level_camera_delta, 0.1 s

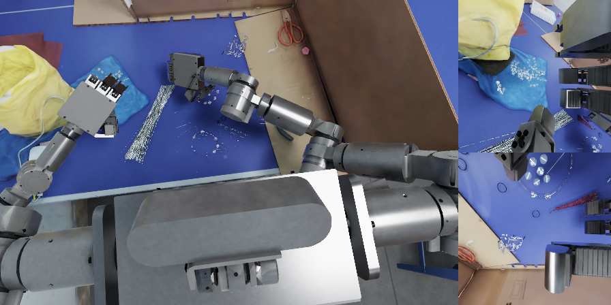R -105 848 419, 41 85 33, 69 -6 -72, 105, tips -60 -36 151, -93 -155 147, -69 -176 144, -5 -90 64. L -348 742 276, -16 97 19, 13 -17 98, 22, tips -57 92 119, -57 117 115, -34 140 123, -11 105 32. Camera 910, 0 99 17, 100 0 0

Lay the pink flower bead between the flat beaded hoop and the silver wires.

R501484501500500499471t501486495i512519497m514523498r500500500 L500500500500500500501t500500499i500500500m500500500r500500501
